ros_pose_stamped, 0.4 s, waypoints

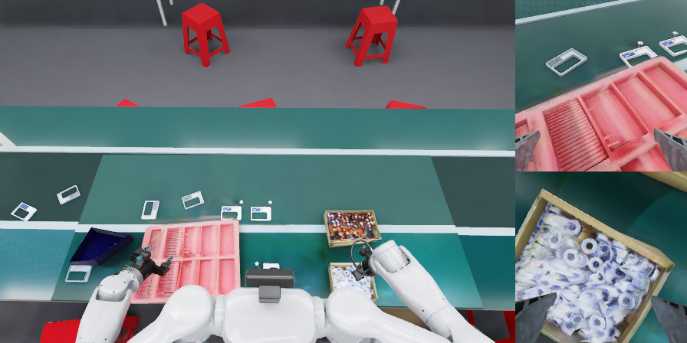R 202 -368 131, 10 4 -99, 49 -87 1, 68. L 248 399 177, 74 -31 -60, -39 -92 -1, 83. Camera -97 19 1319, 53 2 -85, 2 -100 -1
right_pose: {position: {x: 0.2023, y: -0.3675, z: 0.1307}, orientation: {x: -0.966, y: -0.251, z: -0.053, w: 0.007}}
right_gripper: {position: 0.0683}
left_pose: {position: {x: 0.2484, y: 0.3991, z: 0.1771}, orientation: {x: 0.876, y: -0.180, z: 0.439, w: 0.086}}
left_gripper: {position: 0.0826}

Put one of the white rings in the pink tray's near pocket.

right_pose: {position: {x: 0.2062, y: -0.3257, z: 0.0919}, orientation: {x: -0.923, y: -0.384, z: 0.003, w: 0.000}}
right_gripper: {position: 0.0285}
